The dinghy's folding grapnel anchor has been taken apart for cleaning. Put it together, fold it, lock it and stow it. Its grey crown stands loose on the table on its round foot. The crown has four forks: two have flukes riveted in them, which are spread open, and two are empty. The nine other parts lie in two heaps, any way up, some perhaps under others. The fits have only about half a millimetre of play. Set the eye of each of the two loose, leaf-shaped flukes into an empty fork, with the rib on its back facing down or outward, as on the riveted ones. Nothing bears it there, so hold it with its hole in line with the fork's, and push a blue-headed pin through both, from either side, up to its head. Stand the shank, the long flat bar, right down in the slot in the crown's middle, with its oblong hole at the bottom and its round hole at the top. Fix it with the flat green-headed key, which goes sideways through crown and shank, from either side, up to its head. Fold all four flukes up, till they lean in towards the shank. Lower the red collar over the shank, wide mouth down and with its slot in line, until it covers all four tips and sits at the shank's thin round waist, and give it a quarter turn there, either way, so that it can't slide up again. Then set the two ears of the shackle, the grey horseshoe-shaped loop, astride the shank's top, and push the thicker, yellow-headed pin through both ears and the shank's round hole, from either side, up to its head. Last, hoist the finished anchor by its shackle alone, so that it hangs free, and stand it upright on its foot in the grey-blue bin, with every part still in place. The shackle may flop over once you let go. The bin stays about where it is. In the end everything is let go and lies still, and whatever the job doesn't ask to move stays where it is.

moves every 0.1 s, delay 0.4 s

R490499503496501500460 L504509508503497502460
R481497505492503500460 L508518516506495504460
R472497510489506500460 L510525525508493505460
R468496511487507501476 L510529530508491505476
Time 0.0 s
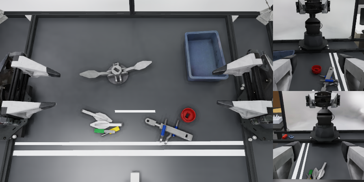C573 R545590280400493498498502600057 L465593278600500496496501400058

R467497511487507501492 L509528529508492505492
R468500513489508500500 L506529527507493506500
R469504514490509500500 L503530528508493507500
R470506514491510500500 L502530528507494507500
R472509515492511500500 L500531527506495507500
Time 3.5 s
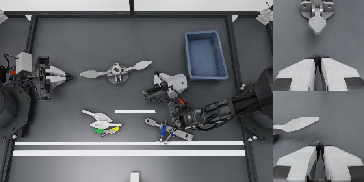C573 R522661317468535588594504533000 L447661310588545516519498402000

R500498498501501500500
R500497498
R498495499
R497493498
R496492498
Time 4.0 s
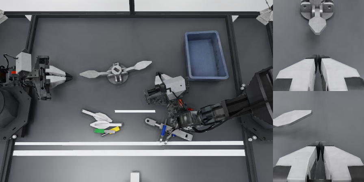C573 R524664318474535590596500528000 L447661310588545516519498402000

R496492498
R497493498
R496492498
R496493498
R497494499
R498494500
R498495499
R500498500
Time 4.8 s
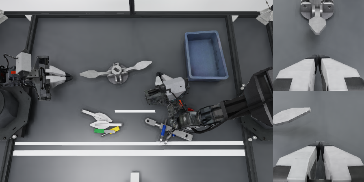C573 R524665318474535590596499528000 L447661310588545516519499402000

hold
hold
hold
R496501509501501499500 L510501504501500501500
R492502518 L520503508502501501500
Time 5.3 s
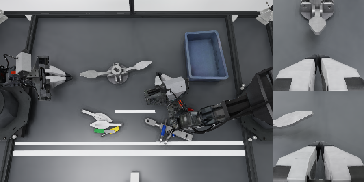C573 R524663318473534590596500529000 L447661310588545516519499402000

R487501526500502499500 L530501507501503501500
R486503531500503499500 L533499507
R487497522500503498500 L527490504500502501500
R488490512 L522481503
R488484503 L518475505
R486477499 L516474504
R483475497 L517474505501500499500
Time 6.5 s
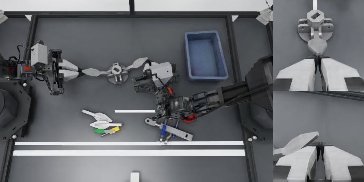C573 R514654326476534591597499526000 L460654313586549515518498402000

R481488497 L524484506
R482493497 L522486506
R482497498 L522489506
R482498497 L523489505
R487500497 L518492503
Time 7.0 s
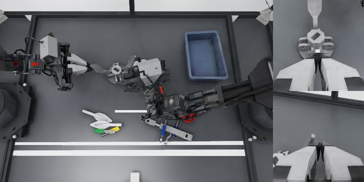C573 R504644324475534590596501527000 L470647314585550515517500401000

R489501498 L516492503
R489502499 L516493503
R488502498 L517492504
R488502497 L516493503
R490502498 L514493503
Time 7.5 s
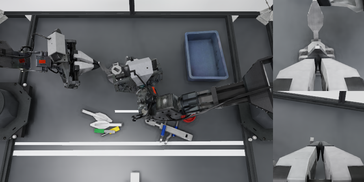C573 R499642323475534590596501527000 L475646316585550515517500401000

R491502498 L514493503
R491502498 L514493503
R492502499 L513493503
R494502500 L510494502
R496503500 L509493502
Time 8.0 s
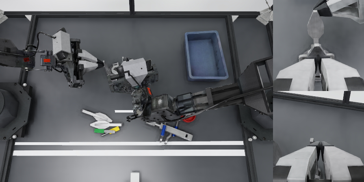C573 R496642322475534590596501526000 L478645316585550515517500402000

R496503500 L508494501
R497502500 L509493501
R498503500 L508493501
L506495501
L504497501
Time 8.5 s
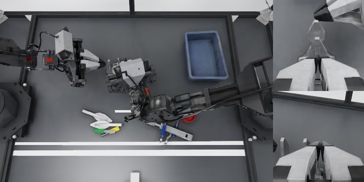C573 R494642322475534590596501526000 L479645317585550515518499402000

L502498500
hold
hold
hold
R501495497 L500499501500499499540
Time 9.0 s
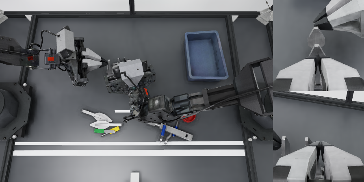C573 R494643322475535590596500527000 L481644317586549515517500401000

R502490494 L500500500499499500540
R503484488 L500500499500500500540
R504477483500498501500 L500501499500500500526
R494470483500493506500 L500499500500500500513
R485468485499488509500
R478469486499485511500
R475469485498484513500
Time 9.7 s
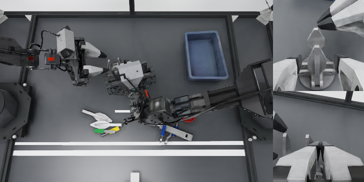C573 R494641319475535590596498527000 L482644317586549515518499402049

R476470483497483513500
R477470480497482512500
R479471478497481510500
R481471476497481509500
R484472473498481508500 L496503500
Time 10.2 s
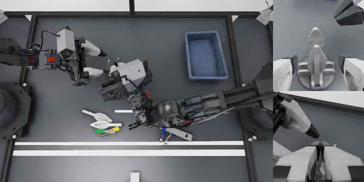C573 R485630313454532583588511545000 L482644317586549515518499402057

R486473472498481508500 L492507501500500502500
R489475469497480506500 L490503499
R491475468497480505500 L488497499
R494476467497480505500 L487488497500499502500
R497477465497480504500 L486483496502499504500
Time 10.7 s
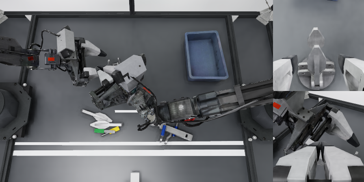C573 R475619302427526563568525569000 L482644317586549515517499402057

R501480464497480502500 L495483499505497507500
R503480463498479501500 L504483503508494509500
R507484462498479499500 L510489495507494513500
R510486462498480498500 L509493489505495516500
R515489463498481497500 L504497477503498518500
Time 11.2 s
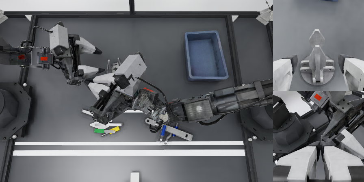C573 R471612289411524539545531584000 L478639317584551517519501402057

R518493464498481495500 L500499470500500519500
R521495466499481494500 L496499463496503518500
R523498468499482493500 L493499459494504517500
R518500478500488495500 L494499471496503512500
R520501481500489494500 L493498471496505511500
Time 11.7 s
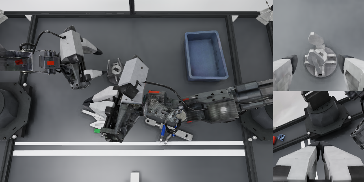C573 R475606271404528506516532594000 L480636311567569527523515404057

R524504480500488492500 L491498467496507512500
R521502484499491493500 L493497471496506509500
R524505486500491492500 L491496469496507509500
R528508486502490490500 L488496467495508511500
R525507488502492492500 L490496471496508509500
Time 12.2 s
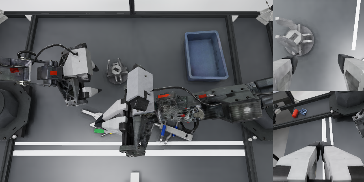C573 R483606261408536487498530595000 L477636298553583518515512402057

R527509490503492490500 L489495469495508509500
R532511490503491488500 L486493466495509510500
R527509493502493490500 L488495472496509508500
R530511496503494490500 L490495476496508506500
R535514498504494488500 L490495479496507506500
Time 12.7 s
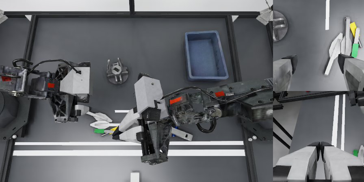C573 R493609254416548475487527595000 L472636284541591506503506400057

R529512498503495489500 L492495483498506505500
R530513501504496488500 L497496490499504502500
R535515503505496487500 L500498496
R530513503504497489500 L501498499
R531513506505498489500
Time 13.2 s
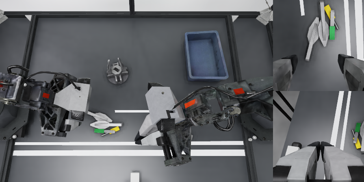C573 R506614252428563470480523595000 L466634273530595496492499400057

R535515509506499487500
R531513507505499488500
R531513509506500488500
R534514513507501487500
R530512512506501489500
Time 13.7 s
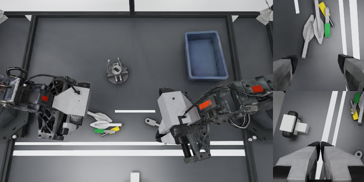C573 R519618255441576473478517596000 L466633271529596495490498401057

R528511512506501489500
R526510512505502490500
R524509511505502491500
R520509509504502492500
R514507506502502494500
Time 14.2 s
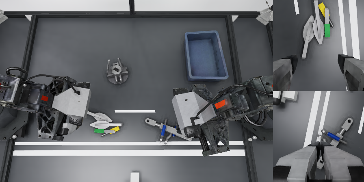C573 R533623261456588483479508597000 L466633271529596495489498401057

R512507504501502495500
R510506504501502496500
R510507504501502495500
R509506503501502495500
R510507503501502495500
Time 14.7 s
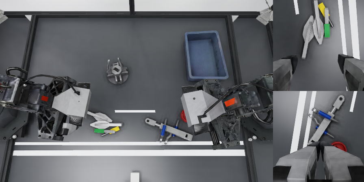C573 R540624266463592490481503598000 L466633271529596495489498401057

R510506503501502496500
R508506502501502496500
R505506500500502497500
R503506499499501498500
R503506498
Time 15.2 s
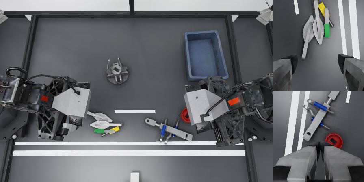C573 R544625268467594494482500598000 L466633271529596495489498401057

R502505497
R502505498
R501505498
R501504498
R501504499
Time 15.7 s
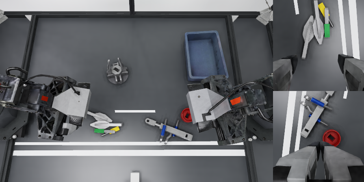C573 R545625269468594495482499598000 L466633271529596495489498401057

R500503499
hold
hold
hold
hold
hold
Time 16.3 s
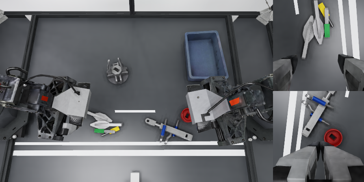C573 R545626268468595495483500598000 L466633271529596495489498401057

L501512505501501503477
L502524510502503507477
L500536511503505510487
L496542512503506512500
L493544510503507513500
L493543510502507513500
L492539509502506511500
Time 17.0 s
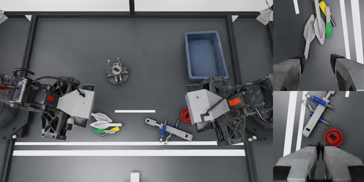C573 R545626268469595495483500599000 L467637272525597496486499401035

L492534507501505510500
L493528506501505508500
L492519505501502506500
L493516504500501505500
L492515504500502505500
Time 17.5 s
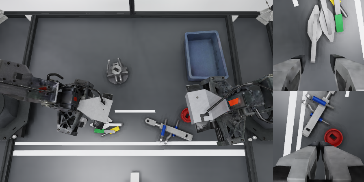C573 R545626268469595495483500599000 L467653276511599497475500403035

L492515504500502505500
L492513504500501505500
L491513504500501505500
L491513504500501505500
L492513504500501504500
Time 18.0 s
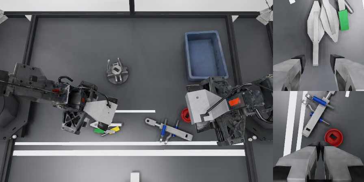C573 R545626268469595495483500599000 L466659277504600497470499405035

L492510503500501503500
L493507503
L493506502
L492506502500500503500
L491506502500499503500
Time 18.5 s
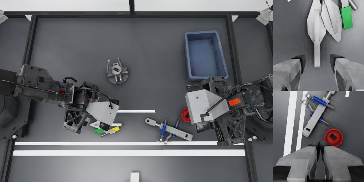C573 R545626268469595495483500599000 L465663278501600498468498405035

L492505501500499503500
L494504501
L495503501
L497501500
hold
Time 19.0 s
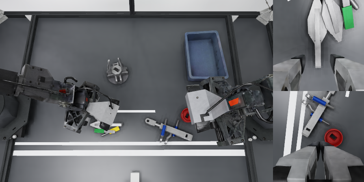C573 R545626268469595495483500599000 L465663278500600498468498405035

hold
hold
L499507500500500500492
L498514500500500501492
L500511501
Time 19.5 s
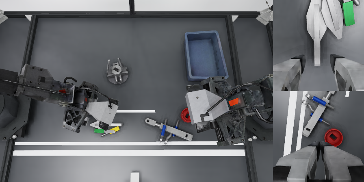C573 R545626268469595495483500599000 L463664278499600498468497405035

L501509501
L501509501
L501510501
L500509500
L501507501
L501507500
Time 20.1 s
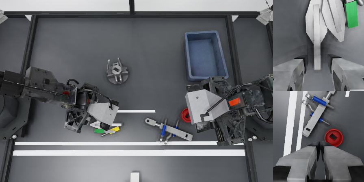C573 R545626268469595495483500599000 L463668279497600498468497405027

L501507500
L501507500
L501504500
hold
hold
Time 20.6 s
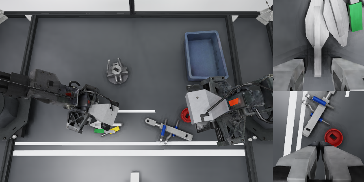C573 R545626268469595495483500599000 L463672279497600498468497405027

hold
L501500500500500499474
L501500499500500499474
L500500499500500500488
L500500499499500500491
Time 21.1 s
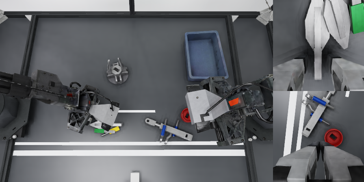C573 R545626268469595495483500599000 L463673279497600498469497405027

L500500499500500499491
L500500499500501500491
hold
hold
hold
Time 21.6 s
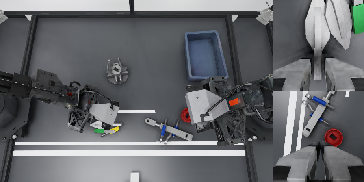C573 R545626268469595495483500599000 L463673279498600498469497405010

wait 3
L501500502
L502500505
L503496507
L504493511
L505481510
L507470507
L508464502
L509463501500500496491
L508475501500500497491
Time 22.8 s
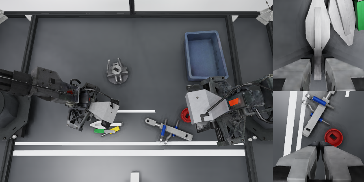C573 R545626268469595495483500599000 L462673281496600497469496405010

L507485501500500497491
L508490502501500497491
L508491501501500496491
L509491501500500496491
L509491501500500496491
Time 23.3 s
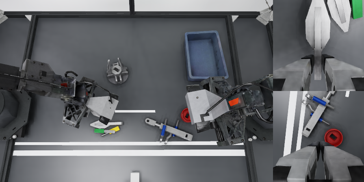C573 R545626268469595495483500599000 L462664282495600497469495405010

L506493501
L504496500
L503498500
hold
hold
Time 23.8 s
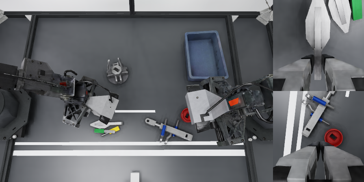C573 R545626268469595495483500599000 L463662282497600497469497405010

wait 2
L501502501500496501491
L503504501501492501491
L506507501501487501491
L507510502501483501491
L508512501501482502491
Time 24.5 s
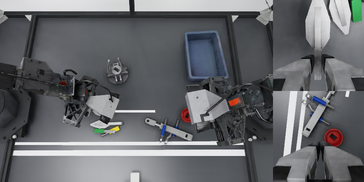C573 R545626268469595495483500599000 L464661282498600497469497405010

L508512502501483502491
L505511501501489502491
L503510500501491501491
L504509500501490501491
L504510500501489501491
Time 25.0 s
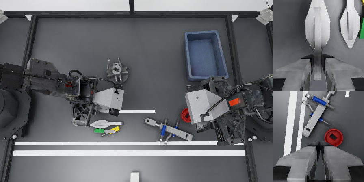C573 R545626268469595495483500599000 L467663283499600498493498400010

L502508500501492502491
L503508499501493501491
L503509499501492501491
L501508498500494501491
L500505498
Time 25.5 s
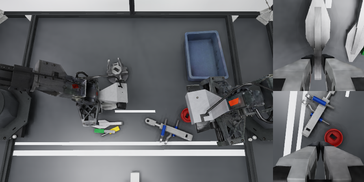C573 R545626268469595495483500599000 L470666284499600500510500401010

L499504498
L499504498
L499504498
L499504498
L499503498
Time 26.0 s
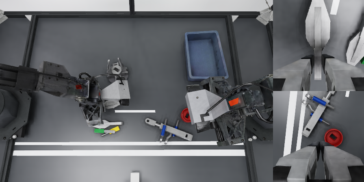C573 R545626268469595495483500599000 L471667284499600500519500402010

L499502499
L499501499
hold
hold
hold
L500503500
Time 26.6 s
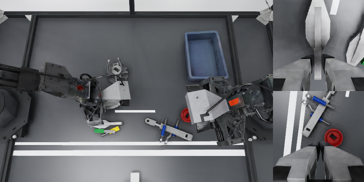C573 R545626268469595495483500599000 L471668284498600500519501402010

L499506499
L499506500
L498508500500501501491
L497509500
L497509500
L498509500
L497510500
L495509499
L495506500
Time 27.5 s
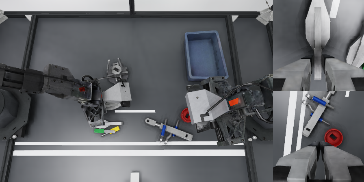C573 R545626268469595495483500599000 L471671284498600500519500402010

L494504500
L494503500
L494503500
L494503501
L494503500
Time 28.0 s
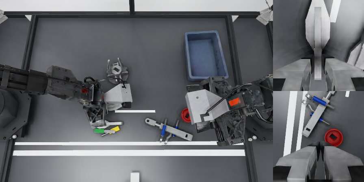C573 R545626268469595495483500599000 L472673284499600500519500402010

L495502501
L497501501
L498501500
L500500500
L500500500
hold
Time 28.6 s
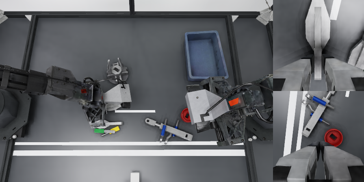C573 R545626268469595495483500599000 L471673284498600500519500402010

hold
R496498500499505499534 L500500500500500500514
R492497498499509498534 L500500500500500500511
R490501498500514495524 L500500500500500500508
R490505497500516493506
R491509497501518492500
R491510497502519492500
R491510497503519492500
R491510497503519493500
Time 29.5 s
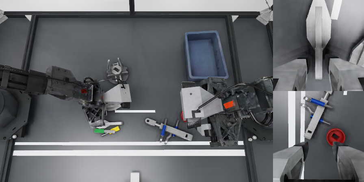C573 R543626268472596497496502600033 L471673284498600501518501402020

R491510498504520494500
R491510498505520495500
R492510498506519495500
R493511497506519495500
R493511498507520496500 L500495499
